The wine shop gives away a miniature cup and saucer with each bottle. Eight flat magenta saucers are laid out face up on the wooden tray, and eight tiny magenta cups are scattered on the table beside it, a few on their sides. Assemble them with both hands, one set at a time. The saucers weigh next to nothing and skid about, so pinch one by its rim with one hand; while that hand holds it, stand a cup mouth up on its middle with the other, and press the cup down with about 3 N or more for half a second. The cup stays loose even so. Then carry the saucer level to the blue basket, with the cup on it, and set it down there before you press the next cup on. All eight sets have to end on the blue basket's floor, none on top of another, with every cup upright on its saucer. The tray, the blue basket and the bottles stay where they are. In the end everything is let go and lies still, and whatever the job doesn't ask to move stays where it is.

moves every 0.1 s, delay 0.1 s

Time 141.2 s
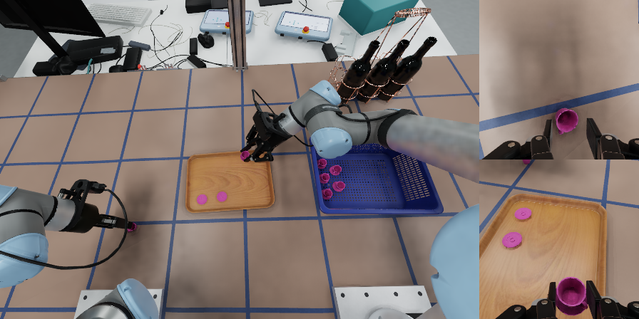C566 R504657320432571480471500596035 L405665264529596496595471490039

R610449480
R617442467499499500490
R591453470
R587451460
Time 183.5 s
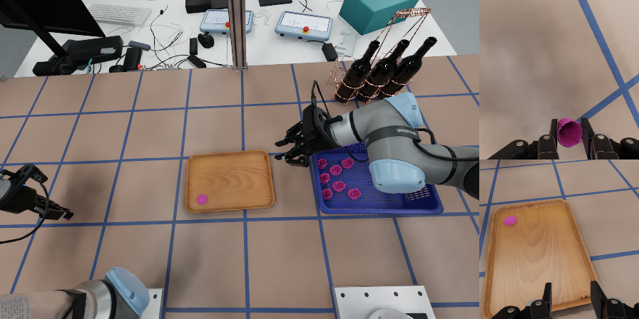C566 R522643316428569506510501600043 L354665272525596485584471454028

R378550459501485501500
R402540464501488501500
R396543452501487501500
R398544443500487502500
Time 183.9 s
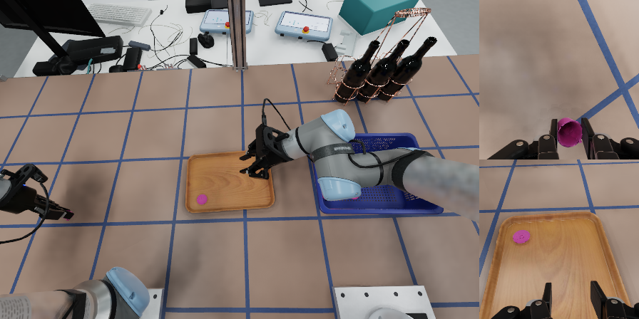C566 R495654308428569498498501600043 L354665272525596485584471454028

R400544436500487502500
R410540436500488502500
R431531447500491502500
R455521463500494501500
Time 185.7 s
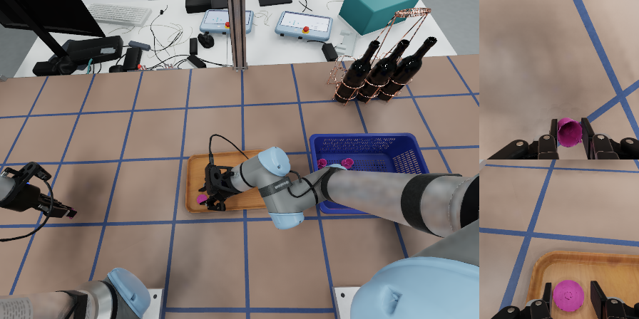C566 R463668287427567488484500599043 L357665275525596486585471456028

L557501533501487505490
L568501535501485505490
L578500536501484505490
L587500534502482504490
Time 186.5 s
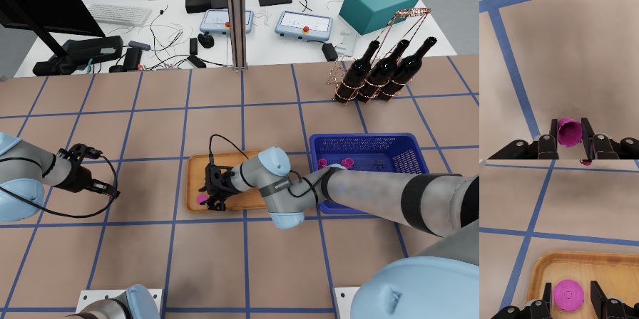C566 R463668287427567488484501599043 L392665290521598494595479478028

L609496508502480499490
L608495502502481498490
L604495495501482496490
L599494490501483495490
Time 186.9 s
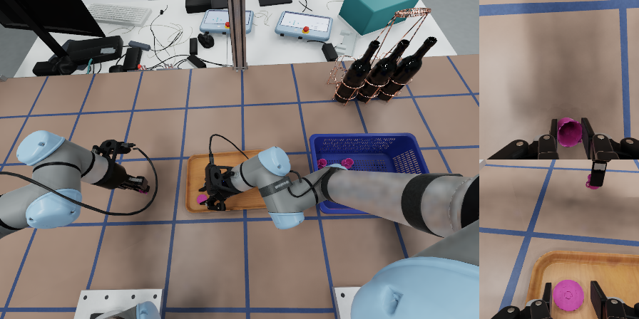C566 R463668287427567488484500599043 L418664293521598499597479494028

L593494485501484495490
L584494482500485495490
L574494481500487495490
L563495481499489495490
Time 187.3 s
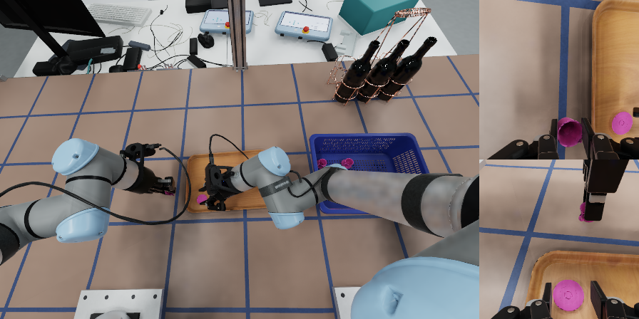C566 R463668287427567488484500599043 L440663291525597503597475507028

L550496484499491496490
L536497487499494497490
L523498492500496498490
L513499495
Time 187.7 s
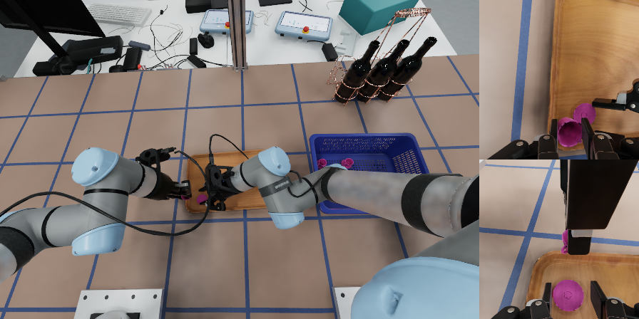C566 R463668287427567488484500599043 L452662287528596504595472514028

L507499497
L503500499
hold
hold
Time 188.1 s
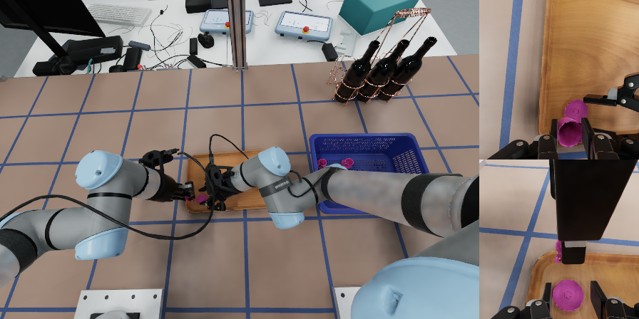C566 R463668287427567488484500599043 L456662286529596505594471516028

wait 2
R497505499 L503503500
R494510497 L506506501
R493512497 L507507501
R494513497 L510510501
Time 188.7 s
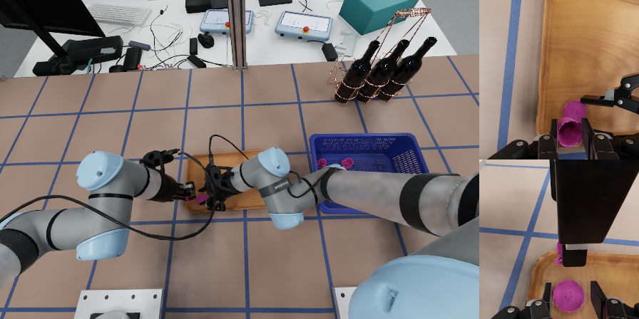C566 R463668287427567488484500599043 L456662286529596506594471516028

R495511498 L511512501
R497508499 L513514501
R498505500 L514515501
R499503500 L514516502
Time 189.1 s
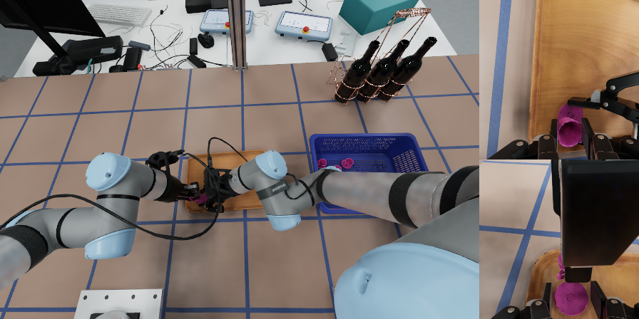C566 R461671286427567488484500599043 L459664286529596506594470516028

L514516502
L511514501
L508512501
R500500500500500500482 L505510501
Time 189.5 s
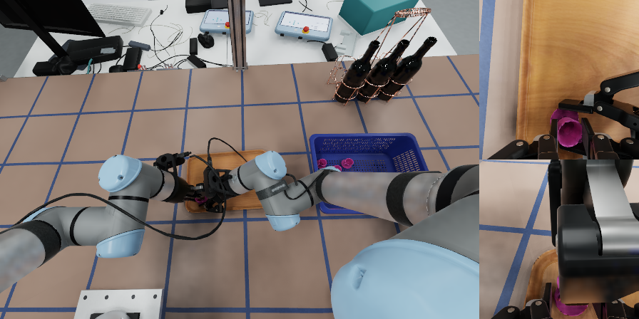C566 R461672286427567488484500599043 L462668287529596505594470516028

R501500500500500500482 L503508501
R500500500500500500482 L501507500
L500506500
R500499500500500500488 L500505500
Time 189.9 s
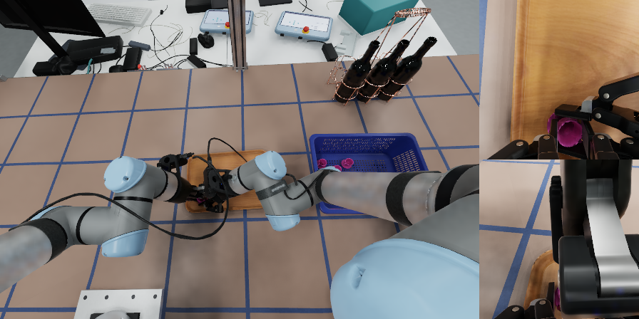C566 R461672286427567488484500599036 L463670287529596505594470516028

R500500500500500500491 L499504500
R500500500500500500491 L499504500
R500499500500500500491 L499503500
L499503499
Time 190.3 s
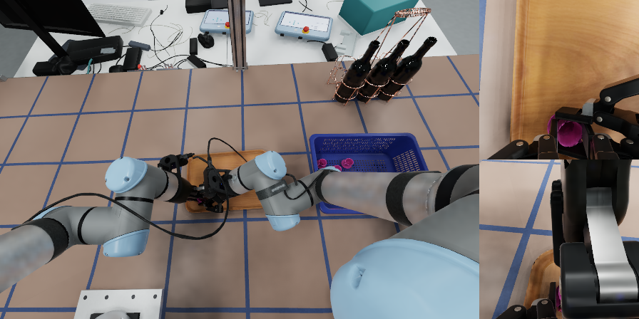C566 R461672286427567488484500599034 L463671287529595506594470516028

L499503499
L499502499
L499502499
L499502499
L499502499
L499500499
L499497499
L499497499
L499497499
L499498500499500500514
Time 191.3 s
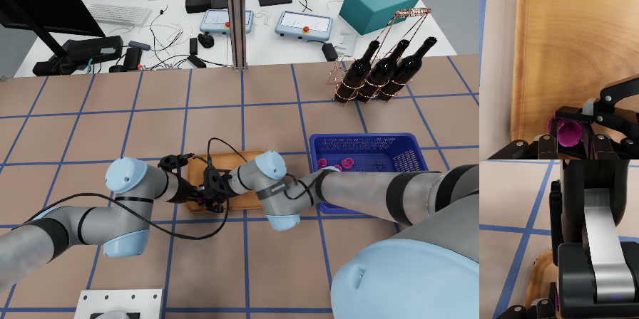C566 R461672286427567488484501599034 L464671287529596505594470516028

L499498501500500500506
L498495501500500500506
L497492501500500500506
L497490500
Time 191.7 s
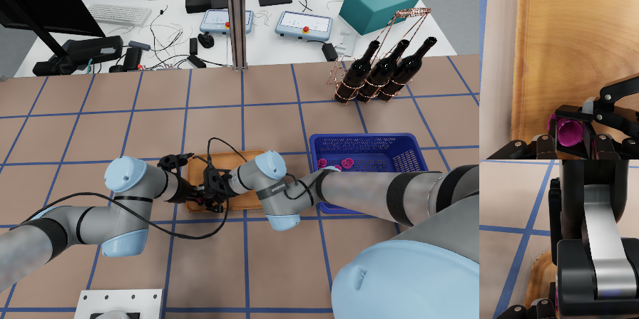C566 R461672286427567488484500599034 L463670287529596505594471516034

L495490500
L494491499
L493492499
L493493499
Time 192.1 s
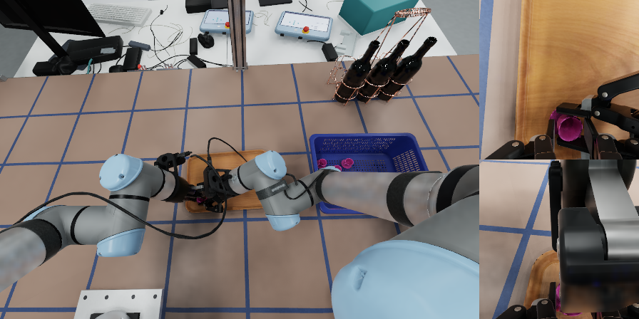C566 R461672286427567488484500599034 L462668287529596505594471516033

L494493499500500500505
R500499500 L494494499500500500505
R500498500 L495495499500500500505
R500497500 L495495499500500500505
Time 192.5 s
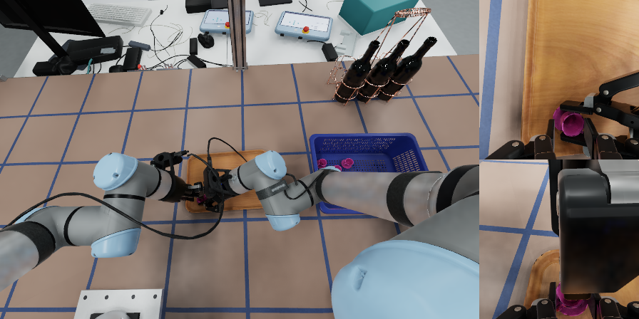C566 R461672286427567488484500599034 L461666286529596505594471516033

R500497500 L495496499
R500497500 L496496499
R500498500 L496497499
R500493500 L494495499
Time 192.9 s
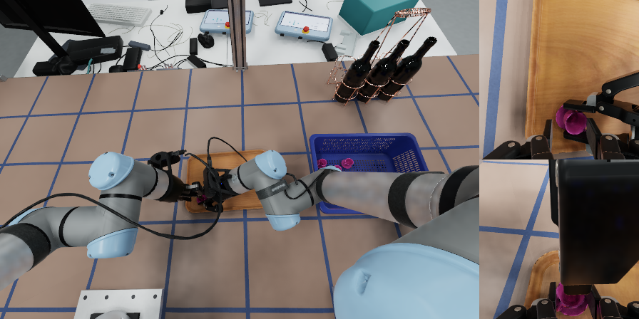C566 R461671286427567488484500599034 L460664286529596505594471516039

R500489500 L491492498
R500490500 L492493499
R500492500 L494495499
R500495499 L497498499
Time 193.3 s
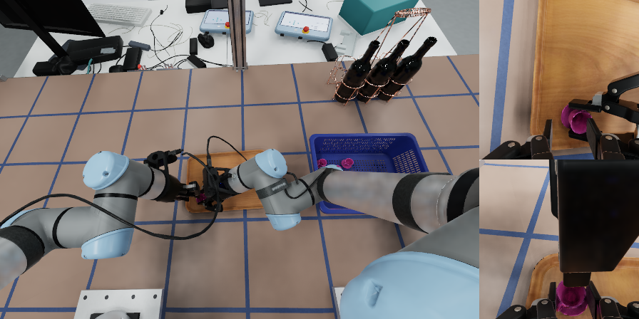C566 R461669286427567488484500599034 L458663286529596505594471516039

R500497499
hold
hold
hold
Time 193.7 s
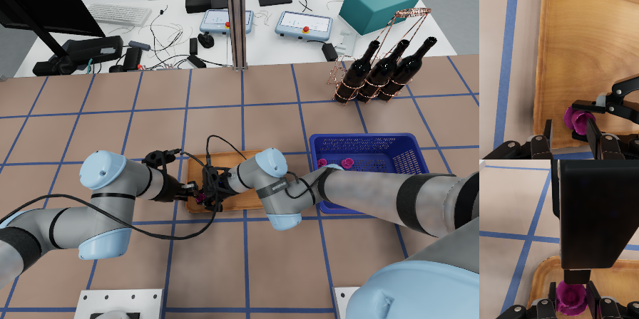C566 R461668286427567488484500599034 L457662286529596505594471516039

L487493499
L459475497
L433458490
L428454487
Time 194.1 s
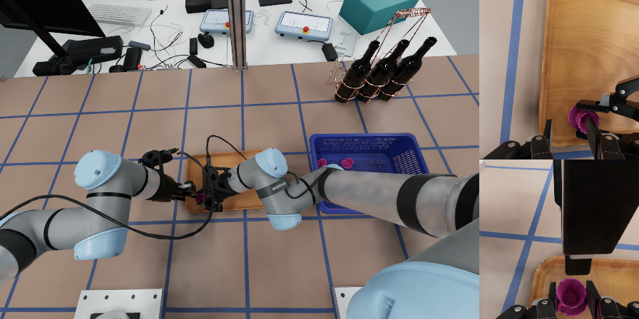C566 R461668286427567488484500599034 L454660286529596505594471516039

L443463488
L463475491
L480486495
L490493498
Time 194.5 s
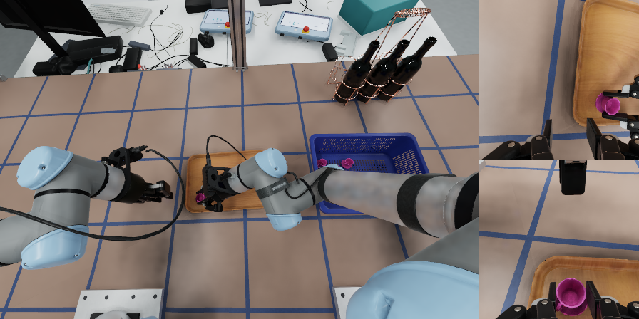C566 R461668286427567488484500599034 L439651283529596505594471516039

L496496499
L498498500
hold
hold
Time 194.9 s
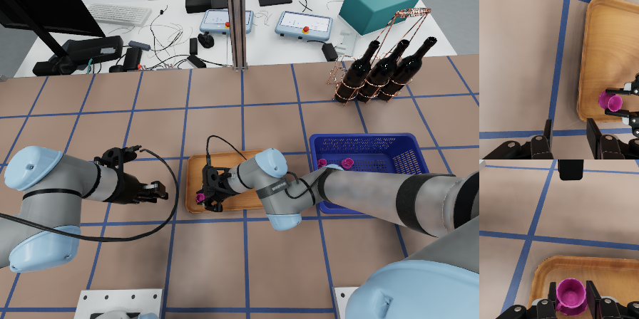C566 R461668286427567488484500599034 L437650282529596505594471516039

L502501501
L502501501
L502501501
hold
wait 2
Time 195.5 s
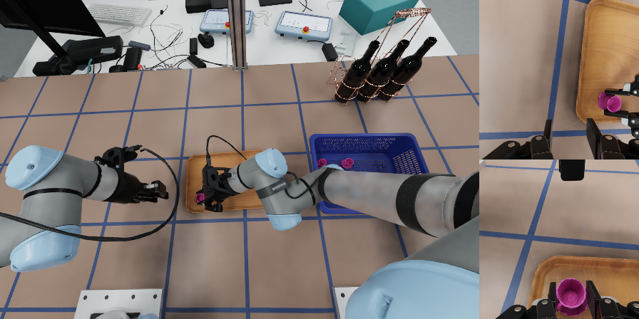C566 R461668286427567488484500599034 L438650282529596505594471516039

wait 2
R504499503
R513497511500500499490
R528493522501501498490
R547489534501502497490
R567484545501503496490
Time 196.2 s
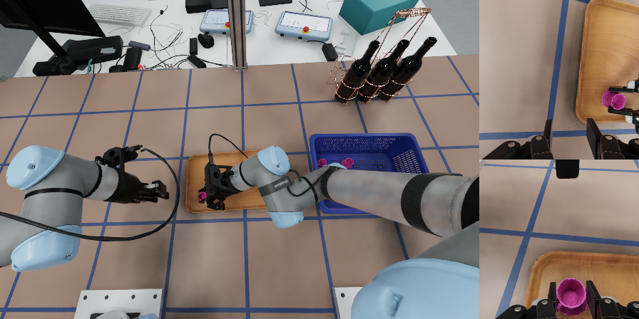C566 R464667288428568488484500599034 L438650282529596505594471516039

R587480551501503495490
R604475552501504495490
R618471549500504495490
R594476535500503496490
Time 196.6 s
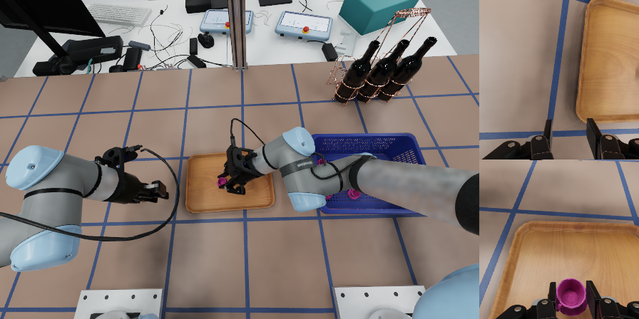C566 R479664298430570490486500599034 L438650282529596505594471516039

R601473528500503497490
R606470519499503498490
R616465511499504500490
R622461502499504501490
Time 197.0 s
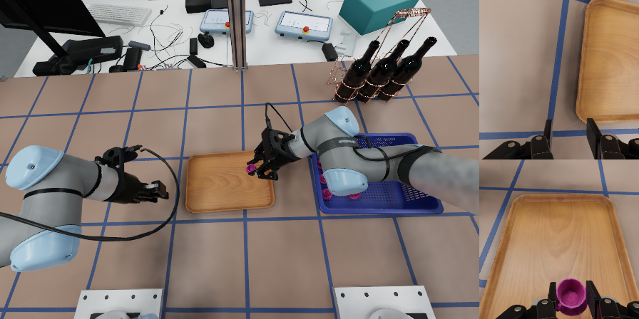C566 R504657308432573492489500599034 L438650282529596505594471516039

R619459492499504502490
R611458483500504504490
R598460476500504505490
R584462472500504505490
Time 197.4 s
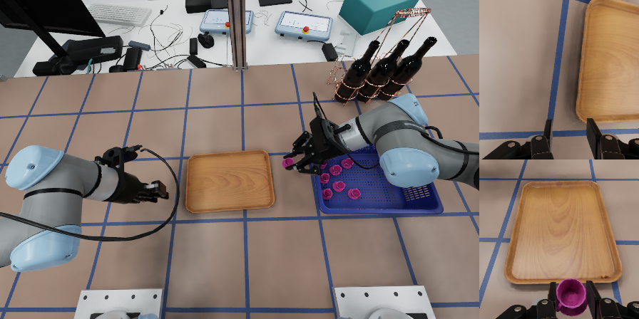C566 R533648309431572494492501600034 L438650282529596505594471516039

R568467472500503505490
R552473475501503504490
R536480481501502504490
R522487487
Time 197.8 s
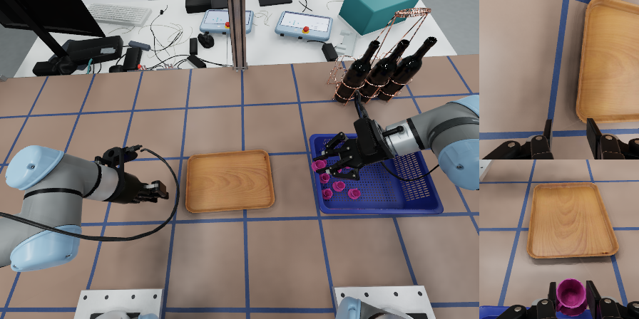C566 R554638302428569496496501600034 L438650282529596505594471516039

R512493492
R506496496
R503498498
R501499499
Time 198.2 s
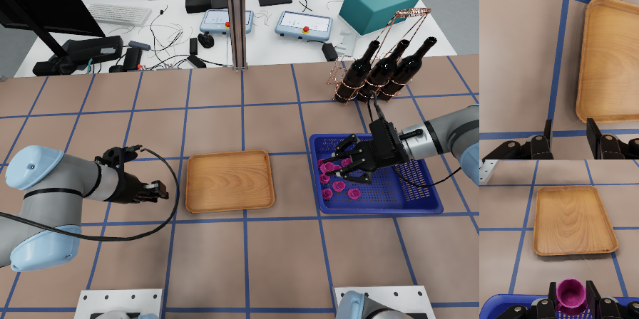C566 R558636300426567497496500600034 L438650282529596505594471516039

hold
R511510504
R536534512500502499490
R567566518
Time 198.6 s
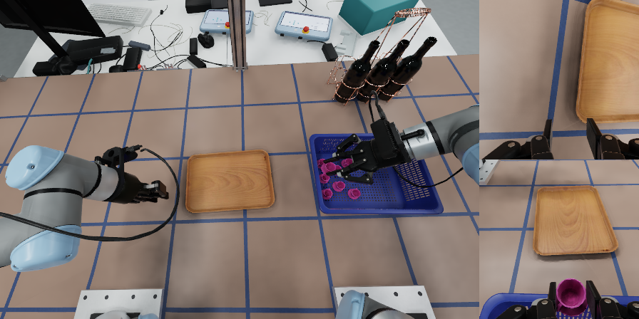C566 R559636300426567497497500600034 L438650282529596505594471516039

R594595519500504499490
R580582514500503499490
R582587507500503500490
R566573501
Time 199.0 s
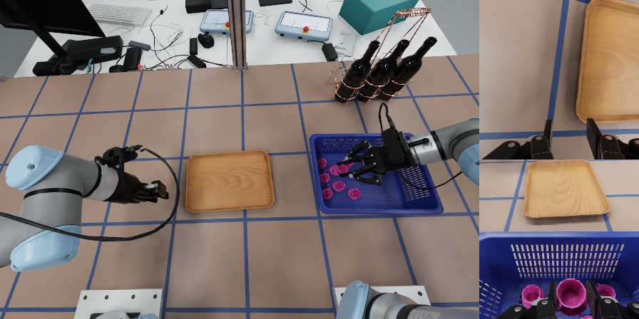C566 R577654304426568499499500600034 L438650282529596505594471516039

R548553499
R531535498
R517519499
R508510500
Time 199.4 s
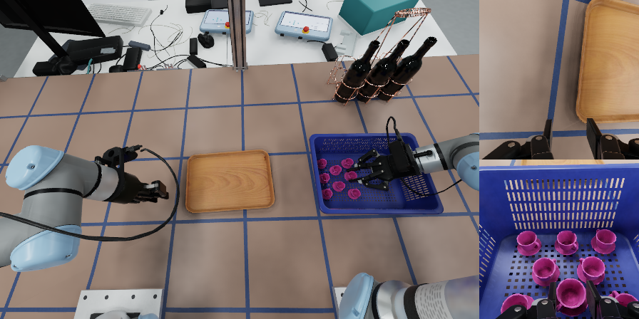C566 R590668304426567500500500600034 L438650282529596505594471516039

R504505500
R502503500
R501502500
hold
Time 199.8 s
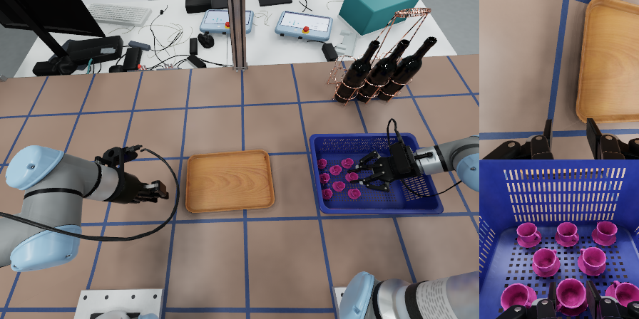C566 R591670304426567500501500600034 L438650282529596505594471516039

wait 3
R499502500
R499505500
R499505500
R499505500
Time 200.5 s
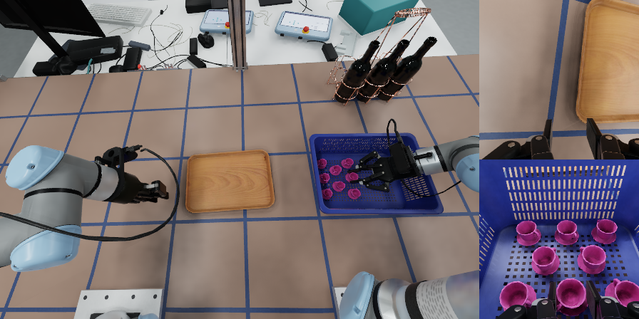C566 R592670304426568500500500600034 L438650282529596505594471516039

R499504499
R499503499
R499501499500500500514
R499500499500500500509
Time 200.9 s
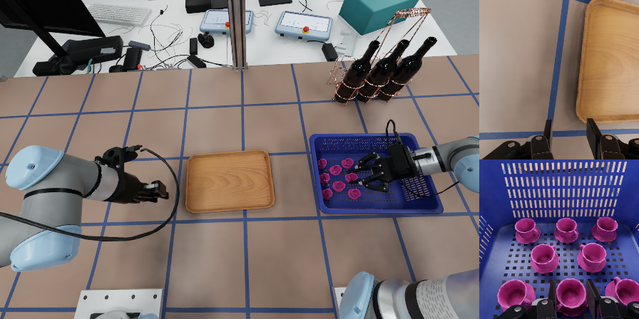C566 R592671304426568500500500600034 L438650282529596505594471516039

R499495499500500500510
R499490500500500500509
R501485500500500500509
R503482500
